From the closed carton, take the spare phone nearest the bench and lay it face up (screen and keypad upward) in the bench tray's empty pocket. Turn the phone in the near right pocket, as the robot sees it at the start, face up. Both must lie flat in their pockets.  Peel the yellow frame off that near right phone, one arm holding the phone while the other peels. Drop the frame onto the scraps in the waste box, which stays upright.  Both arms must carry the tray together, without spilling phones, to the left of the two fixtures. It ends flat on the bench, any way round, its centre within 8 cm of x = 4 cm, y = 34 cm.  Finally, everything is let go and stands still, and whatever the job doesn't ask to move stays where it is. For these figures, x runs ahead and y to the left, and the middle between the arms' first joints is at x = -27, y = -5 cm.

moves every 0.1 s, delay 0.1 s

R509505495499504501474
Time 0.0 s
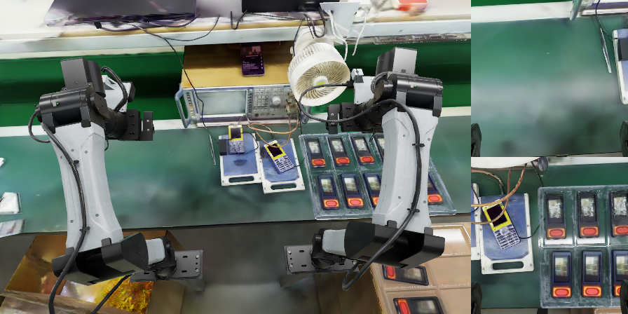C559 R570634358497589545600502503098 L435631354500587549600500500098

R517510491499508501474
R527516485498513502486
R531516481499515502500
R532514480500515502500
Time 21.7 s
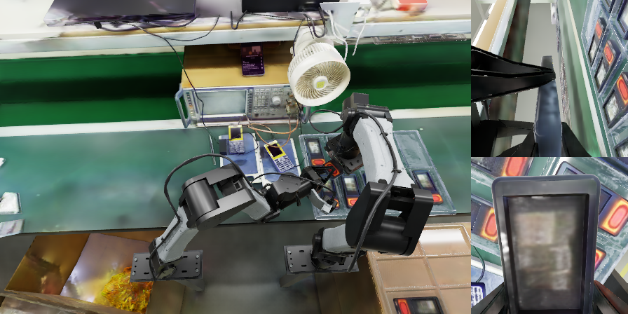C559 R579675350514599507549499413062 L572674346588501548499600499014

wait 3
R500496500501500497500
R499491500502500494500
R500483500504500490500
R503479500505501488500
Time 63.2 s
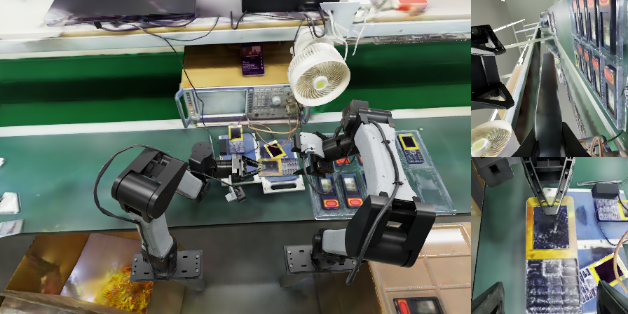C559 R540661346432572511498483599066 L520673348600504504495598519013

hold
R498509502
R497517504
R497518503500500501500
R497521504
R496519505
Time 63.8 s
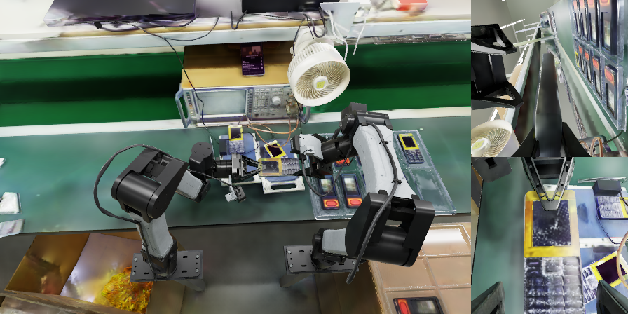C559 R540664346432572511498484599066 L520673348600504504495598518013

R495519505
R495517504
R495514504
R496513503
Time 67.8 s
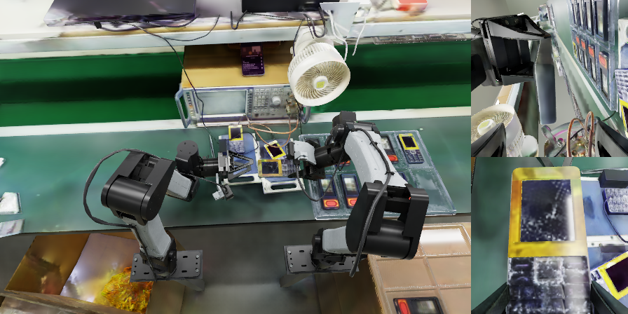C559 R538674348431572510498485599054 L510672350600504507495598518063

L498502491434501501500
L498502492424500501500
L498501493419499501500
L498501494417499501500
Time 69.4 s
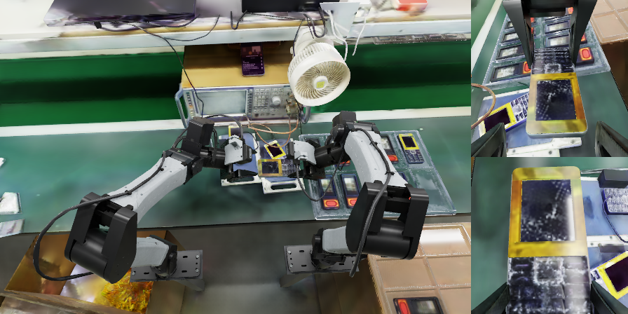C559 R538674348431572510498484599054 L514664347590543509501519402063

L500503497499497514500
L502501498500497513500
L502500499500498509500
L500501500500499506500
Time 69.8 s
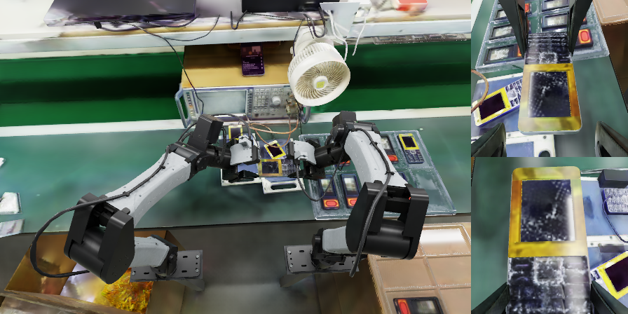C559 R538674348431572510498484599054 L515665346582556511502517401063

L498503501499499503500
hold
hold
L501498501
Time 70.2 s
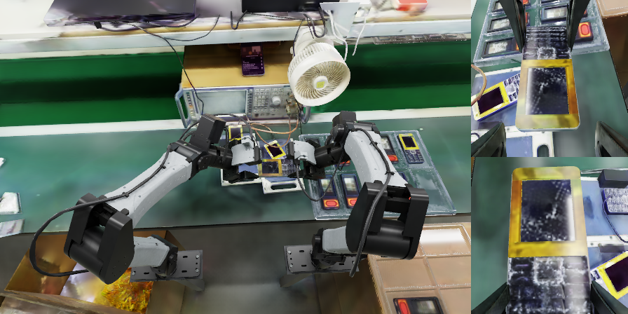C559 R538674348431572510498484599054 L514666346580559512502516401063

L501498501
hold
hold
hold
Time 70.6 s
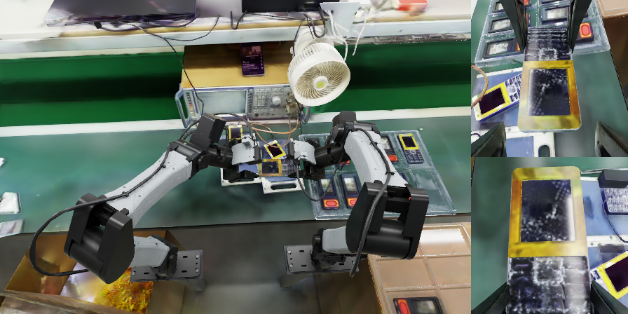C559 R538674348431572510498484599054 L514665346580559511502517401063

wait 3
L506501500
L512503500
L519505501
L522504503
L521502506502497499500
L515499507503496499500
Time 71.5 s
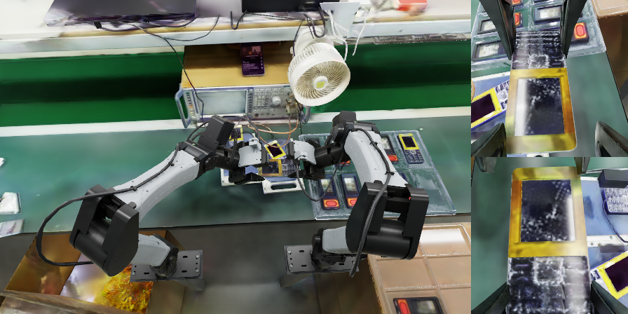C559 R538674348431572510498484599054 L519668345579560508499515401063

L512499508503496498500
L510500508502497498500
L511502507501498498500
L510503505
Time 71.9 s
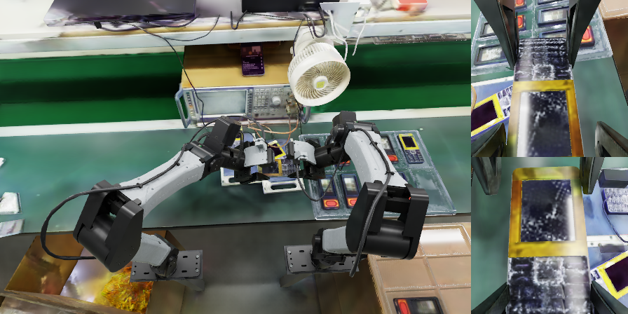C559 R538674348431572510498484599054 L523669346579560510501516401063

L509502505
L508502505502498498500
L506503505502498499500
L505502504
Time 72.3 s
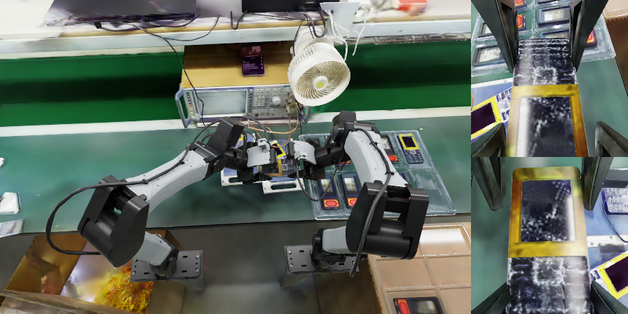C559 R538674348431572510498484599054 L524671347580560510501516401063

L503502503
L502501502
L502500502
L502500501
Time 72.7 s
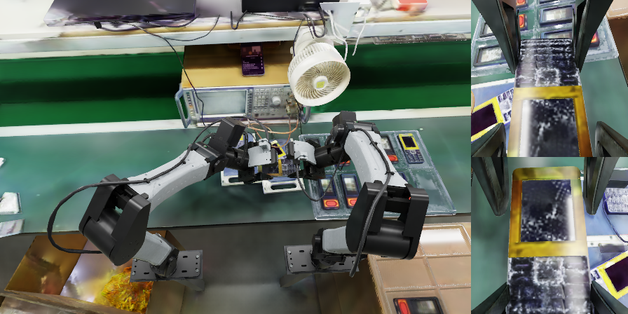C559 R538674348431572510498484599054 L525671347579560511501517401063

L502501501
hold
L500503500
L499503499
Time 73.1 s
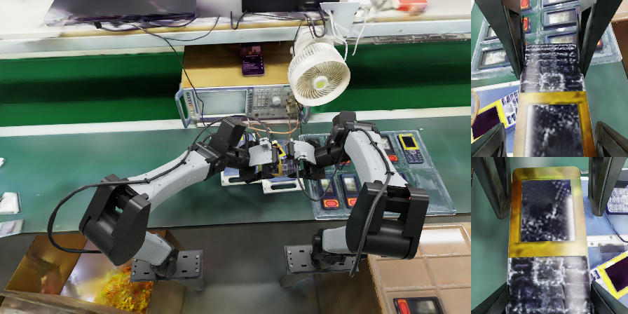C559 R538674348431572510498484599054 L526670348580559513502518402063

L498504498
L498504498
L499503498
hold
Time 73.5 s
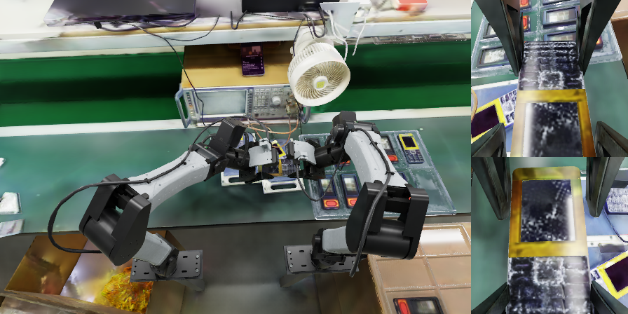C559 R538674348431572510498484599054 L525671348580559513502518402063

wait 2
L500500500500500500495
L500500500500500500495
L500500500500500500495
L500500500500500500495
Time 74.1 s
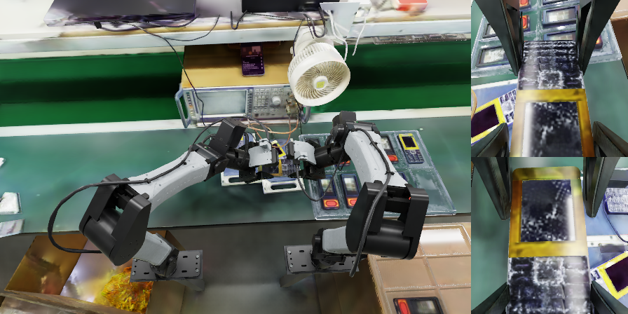C559 R538674348431572510498484599054 L525671348580559512502517402059

L500500500500500500495
L500500500500500500495
hold
hold
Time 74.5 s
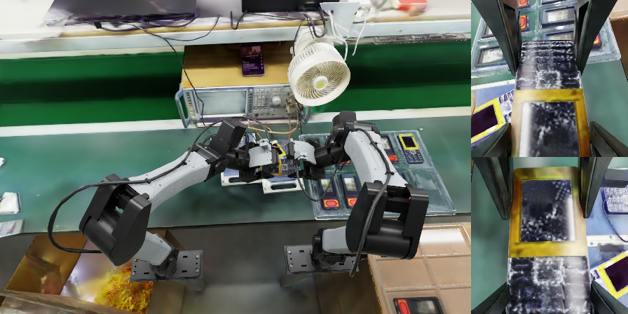C559 R538674348431572510498484599054 L526671347580559512502517402054

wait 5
L500497500496500500500
L500495500492500500500
L500490499485499500500
L500486498479499499500
R499499502 L500481498474498499500
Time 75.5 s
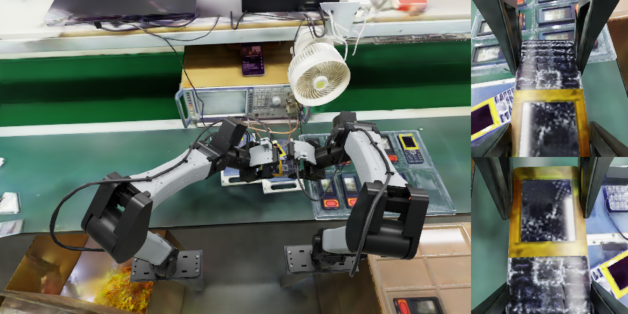C559 R539674348431572510499486599054 L526671347579561508502511401053

L499479497474499499500
L493478495476500499500
L486480491478501499500
L479480490484501500500
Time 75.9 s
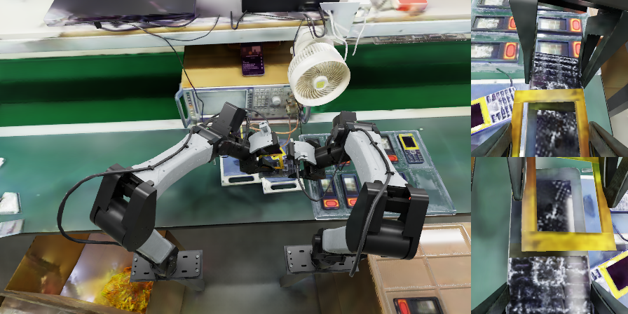C559 R539674348431572510499485599054 L525665350580560499505491401053

L476479490489502499500
L480481490493503499500
L485482489496504498500
L492482489498504497500
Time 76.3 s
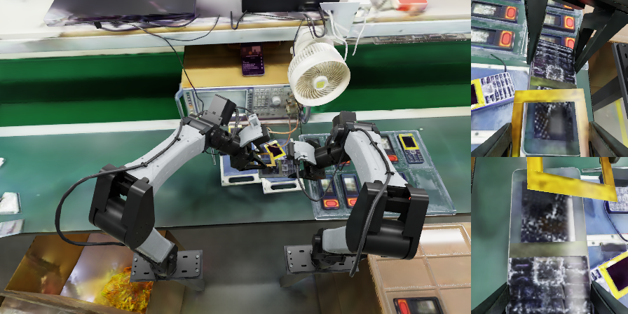C559 R539674348431572510498485599054 L519663350579561494508480402053

L496483490499504497500
L498483492500503496500
L499482494501503496500
L499483495501503496500
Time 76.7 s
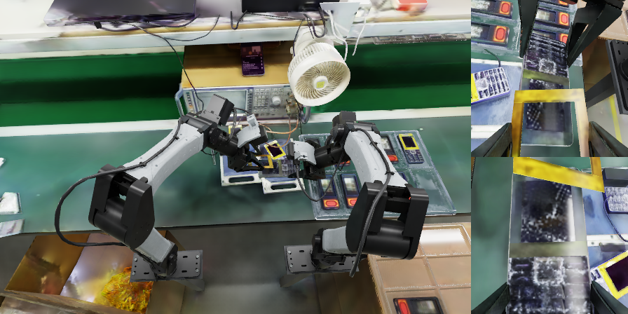C559 R539674348431572510498484599054 L517663348579561491507478403053

L499483495502502496500
L499485496502502496500
L500490497
L500496498
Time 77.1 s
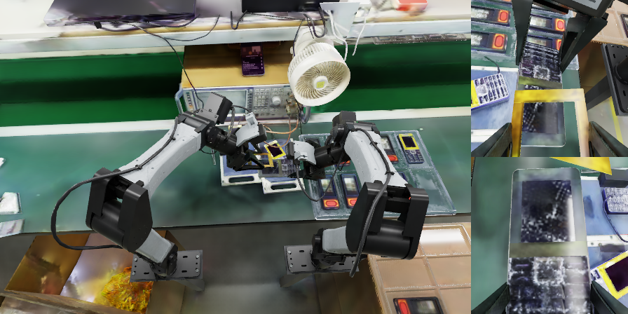C559 R538674348431572510498484599054 L517659347580559491504479402053

hold
L500503500
L500503501
L500503501
L500503501
L500503501
L500502501
L500502501
L500502501
L500502501
L489503502500497503495
L477504504501494504495
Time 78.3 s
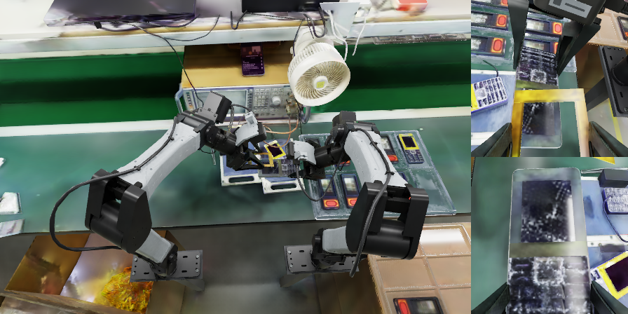C559 R538674348431572510498484599054 L517658347581558491504479402053

R507500500500502500490 L463506505502492506495
R514500500500505501490 L455506502503490508508
R520500500500507501490 L452505500504490509500
R516500498499505500490 L465505497503494508500
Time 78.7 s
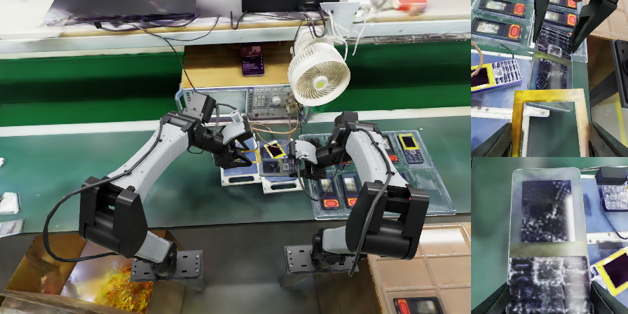C559 R540674349431572513502484599054 L507658350579561499514481403053

R522501496498506501490 L465507497502494508500
R530500496498509501490 L462509498502493509500
R540500496497513501490 L454510499502491510500
R529500497498509501490 L464507497502493508500
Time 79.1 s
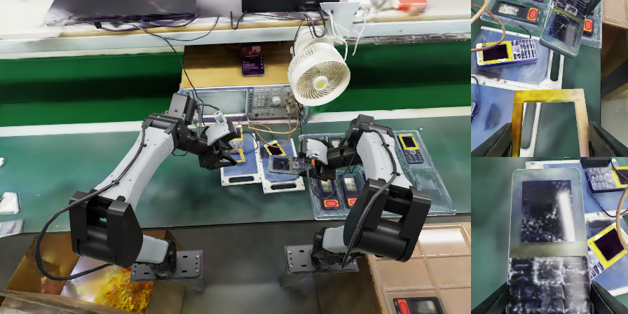C559 R549674350433571520513484598054 L495659351576565508523485404053

R528500496497508501490 L465507496502494508500
R531501495497509501490 L462509496502494509500
R539501496496512502490 L455510498502492509500
R529501495497509501490 L465508496501494508500
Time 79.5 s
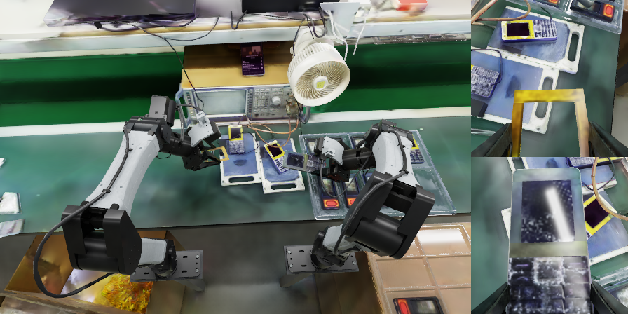C559 R560673351435571528526485596054 L483660352571569517533489406053

R527501495497508501490 L466508493500495508500
R530501494496509501490 L464509493500494508500
R539501494496512502490 L456509493500492509500
R529502494496509501490 L467508492500494508500
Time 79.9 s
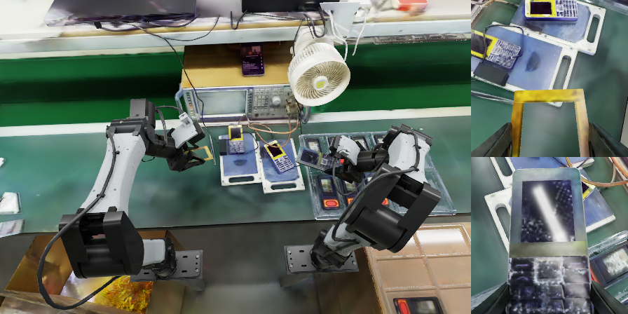C559 R571673352439571536538486592054 L471661353565572525542493410053

R527503492496509501490 L469509489498495507500
R529504491495510502490 L466510488497494507500
R538505491495513502490 L457511488497492507500
R529505492495510502490 L469510488497495506500
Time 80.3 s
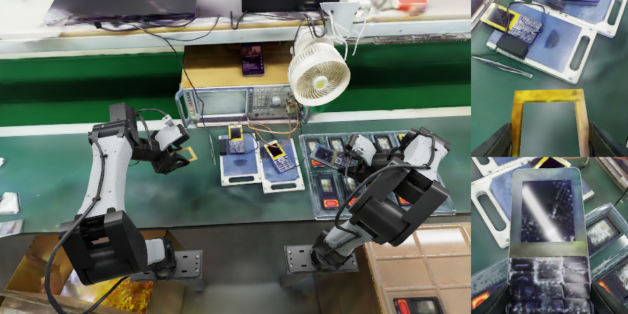C559 R581673352443570543550488586054 L459662353558575532551497414053

R527506491496509501490 L471510485496496506500
R530507490495510501490 L469512483494495505500
R539509489495513502490 L460513481493493505500
R530508491495510501490 L472511484494495504500
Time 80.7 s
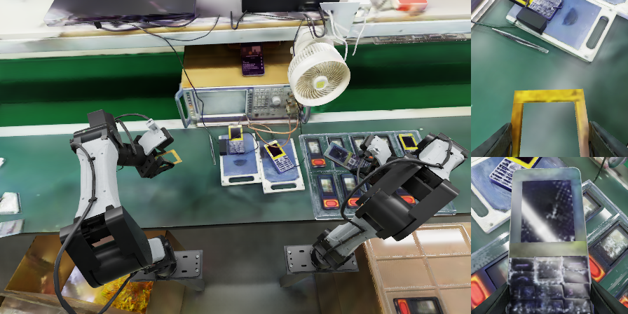C559 R592674351448570549560489579054 L447663351552577536559499419053

R529509490495510501490 L474512483493496504500
R532510489495512501490 L471512482492496504500
R540512488495514501490 L462514479491493504500
R533511489495512501490 L472511483492495503500
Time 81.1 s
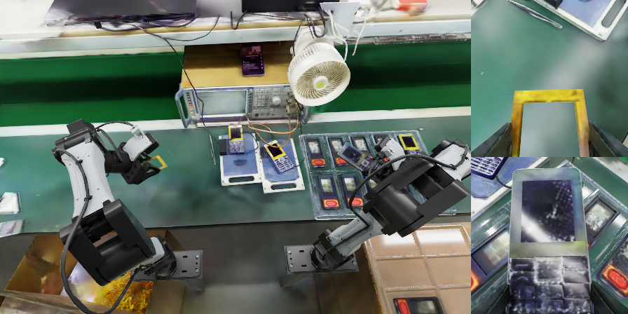C559 R602676350453570554569492572054 L437666347546580538566498425053

R531511490495511501490 L473509483493496503500
R533512489495512501490 L470507483493496503500
R540514487495514501490 L462509481492493503500
R533513487495512501490 L472508484492496503500
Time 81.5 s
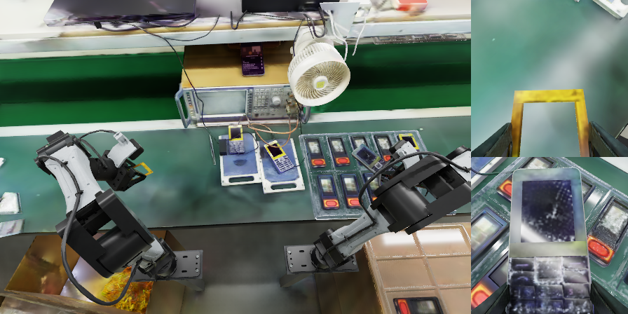C559 R612678348460571558578493562054 L425669343540583539572497431053

R533512488495512501490 L475508483492496502500
R534512488495513501490 L472508482492495502500
R541514487494515501490 L464509480491492502500
R532513487495512501490 L474508483492495502500
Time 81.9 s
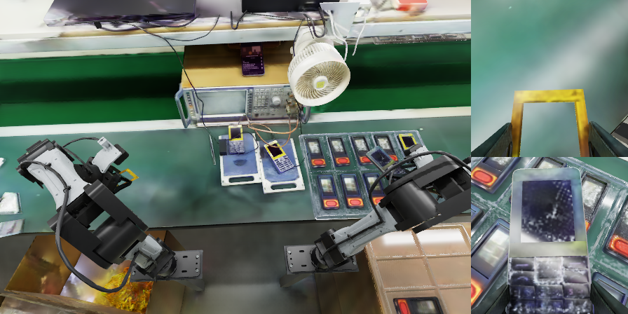C559 R622680346467571562586495552054 L414671339535586538578496438053

R534514487495512501490 L476509481492496502500
R537514487495514502490 L475510477492494502500
R544515485494516502490 L469511474491492502500
R547517484494518501490 L469514470490491502500
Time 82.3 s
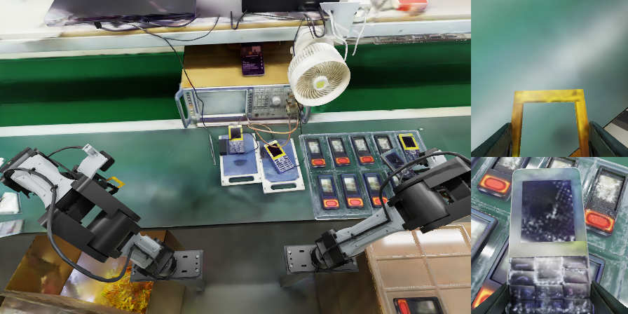C559 R633682344474572565592497540054 L405674334530588537583495445053

R547517484494518501490 L471515468491492503500
R545517484495517501490 L473516467491492503500
R543517485495516501490 L476518464491492502500
R540518485495515502490 L480521462491493501500
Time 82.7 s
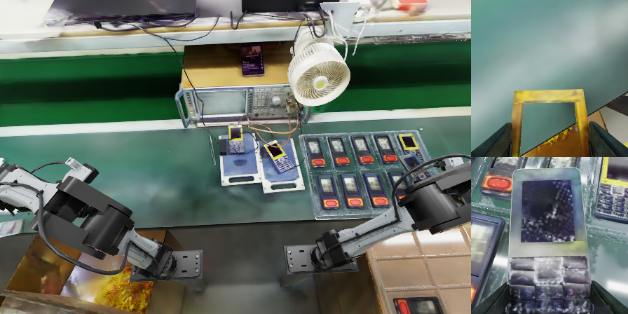C559 R646686342484573566597499524054 L394677325522591535590495456053

R538518486495514502490 L483523459490492501500
R528515488495510501490 L493518470492496500500
R523515489495509500490 L494518470492496500500
R521515489496508500490 L493519467492495499500
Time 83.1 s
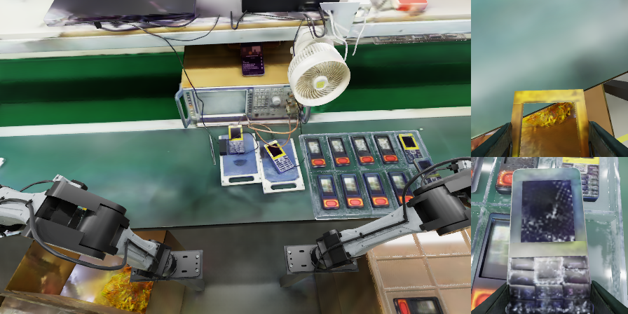C559 R656689341491574566599501513054 L387682315516593532594496465053

R525517489496508500490 L491523459491492499500
R522516489496506500490 L494520467492494498500
R518516490496505500490 L495520468492495499500
R514514491496503500490 L493520467493495499500
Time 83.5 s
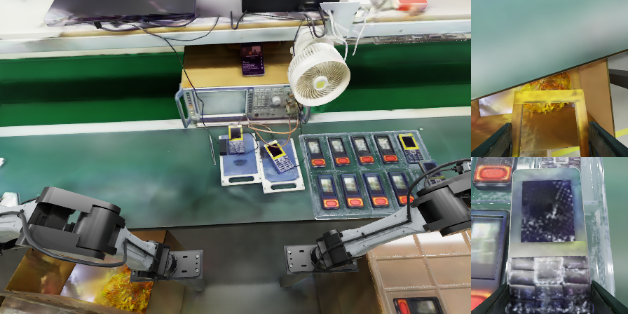C559 R661692340494575566600502507054 L383686304511595529597497474053

R514515492497503499490 L492523460492493499500
R512514492497502499490 L496520468493495498500
R509513491497502499490 L498524471493495499500
R508512491497502499490 L498528471492494499500
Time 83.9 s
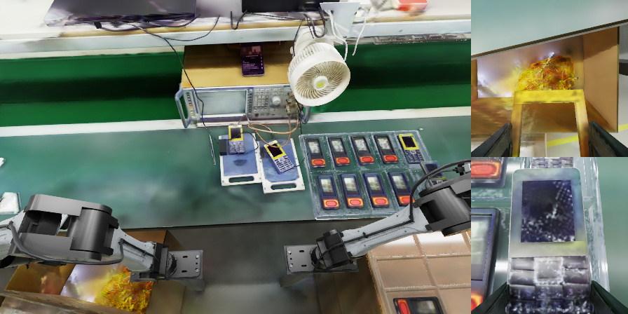C559 R663693340494575566600502506054 L379691294506596526599498483053

R509511491497502499490 L497532469492492499500
R508511491497502500490 L497536469492491499500
R507511491497502500490 L499536476492492500500
R506509491497501500490 L502534481493493500500
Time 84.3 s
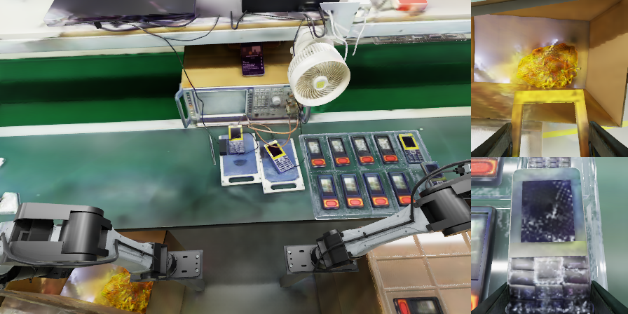C559 R663694340495575566600502506054 L377700286503598522600499491053

R506508492497501500490 L502530484494493500500
R505508492497501500490 L501524486494493499500
R504509492497501500490 L502520489495494499500
R502509492497501500490 L504518491495495498500
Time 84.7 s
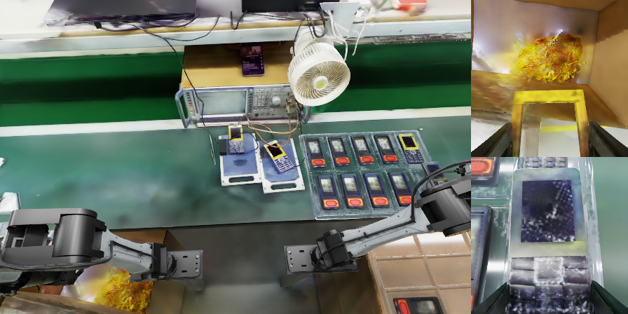C559 R664694340495575566600501506054 L376708282499598518600501497053

R502506495 L508517492496496497500
R501503497 L509516493496496497500
R500502500 L509515493496496496500
L509515494496496496500
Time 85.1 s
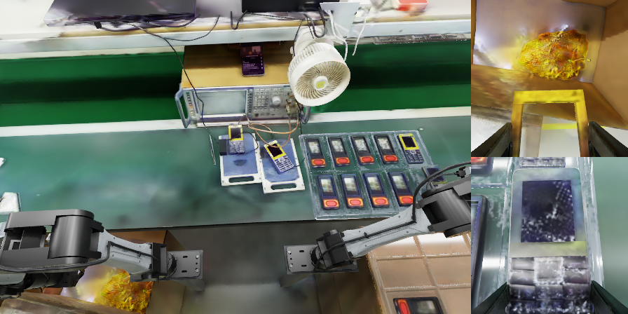C559 R665696338496577564600502504054 L375711281497599517600503499053

L509515493496496496500
L510512494497496496500
L510509495497497496500
L510507496497497495500
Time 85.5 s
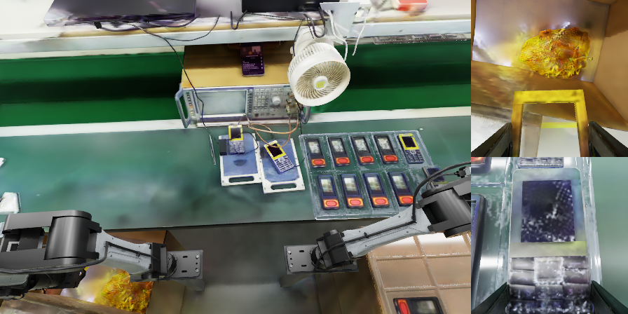C559 R665696338496577564600501504054 L375713280496599515600504501053

L511507497498498495500
L512507497498498495500
L512506498498498495500
L511505498498498495500
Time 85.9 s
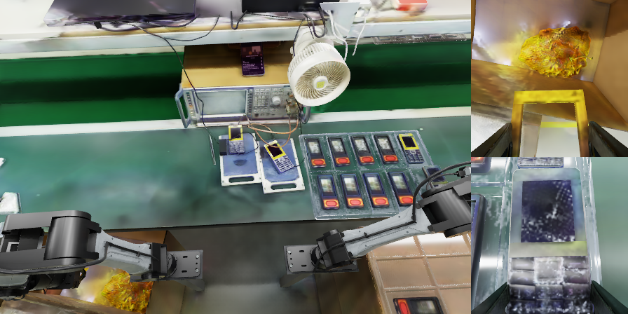C559 R665696338496577564600501504054 L375714279496599515600503502053

L507503498498499496500
L505502499
L504500500
L502499501
